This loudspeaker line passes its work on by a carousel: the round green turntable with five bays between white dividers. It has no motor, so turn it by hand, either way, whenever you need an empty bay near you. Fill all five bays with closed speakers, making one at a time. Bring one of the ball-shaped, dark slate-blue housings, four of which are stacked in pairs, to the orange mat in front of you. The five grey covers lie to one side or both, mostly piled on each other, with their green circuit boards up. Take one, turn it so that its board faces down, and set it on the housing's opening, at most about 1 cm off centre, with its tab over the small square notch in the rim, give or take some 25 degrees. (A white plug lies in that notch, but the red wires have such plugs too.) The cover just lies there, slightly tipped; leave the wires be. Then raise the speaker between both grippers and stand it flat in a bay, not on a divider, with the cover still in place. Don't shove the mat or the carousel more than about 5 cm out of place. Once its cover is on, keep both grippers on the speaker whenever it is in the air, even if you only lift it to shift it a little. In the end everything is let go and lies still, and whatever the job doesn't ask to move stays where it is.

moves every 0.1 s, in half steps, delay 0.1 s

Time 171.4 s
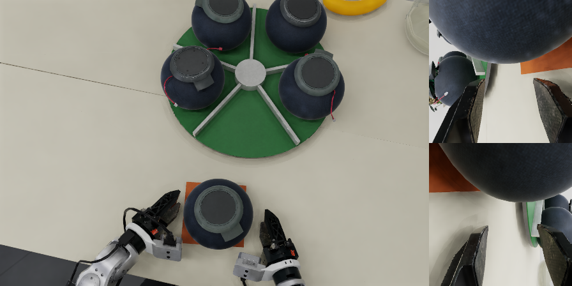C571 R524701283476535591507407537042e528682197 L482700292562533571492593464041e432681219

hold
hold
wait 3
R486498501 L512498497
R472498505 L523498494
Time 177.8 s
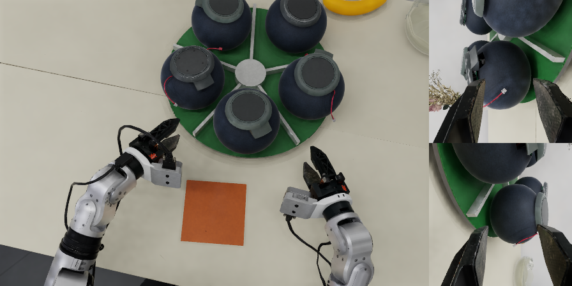C571 R544680309475533591508407536042e543677226 L483680322561533572492593464041e436677250

hold
hold
hold
hold
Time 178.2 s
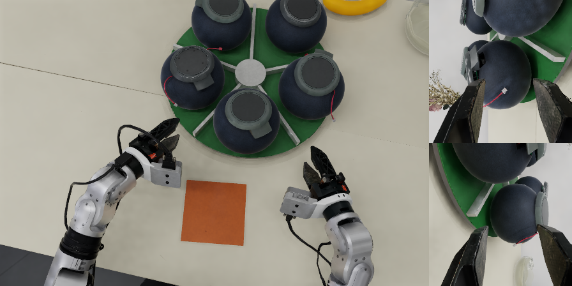C571 R544680309475533591509407536042e543677226 L483680323561533572492593464041e436677250

hold
hold
hold
hold
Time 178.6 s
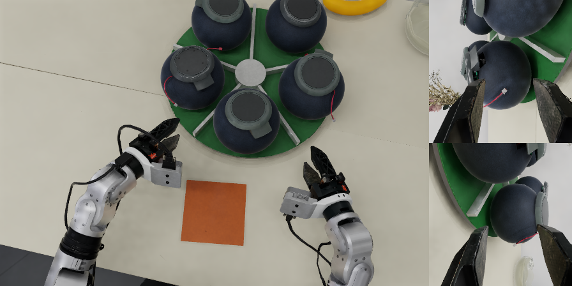C571 R544680309475533591509407536042e543677226 L483680323562533572492593464041e437677250

hold
hold
hold
hold
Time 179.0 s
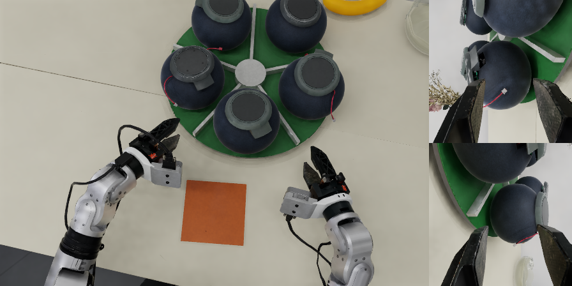C571 R544680309475533591509407536042e543677226 L483680323562533572492593464041e437677250

done
